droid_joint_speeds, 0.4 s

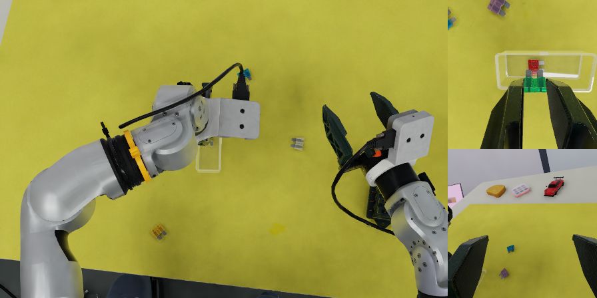R joints -18 -57 -9 -17 81 38 -1, 356 -174 160, 86 47 -21, 39 -86 -31, 72. L joints -94 29 -74 18 -19 58 -63, 333 16 63, 10 -18 -98, -99 -3 -10, 17. Camera 106 -26 992, 21 2 -98, 8 -100 0

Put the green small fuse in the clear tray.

[0.00, 0.00, 0.00, 0.00, 0.00, 0.00, 0.00, 0.10, 0.13, -0.14, -0.03, 0.19, 0.04, -0.09, 0.13, 1.00]
